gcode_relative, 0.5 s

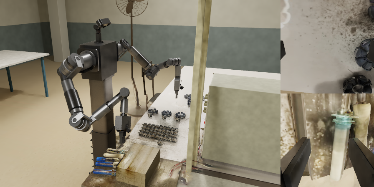R 379 -454 68, 10 -41 -91, -1 -91 41, 35. L 552 329 120, 1 0 -100, 15 -99 0, 79. Camera 940 -1680 874, -32 88 -34, 94 34 0

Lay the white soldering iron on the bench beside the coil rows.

T1 G91 G1 X-3.1 Y-17.0 Z-9.6 A0.1 B0.0 C0.2 S33.7
T2 G91 G1 X0.0 Y0.0 Z0.0 A0.0 B0.0 C0.0 S79.1
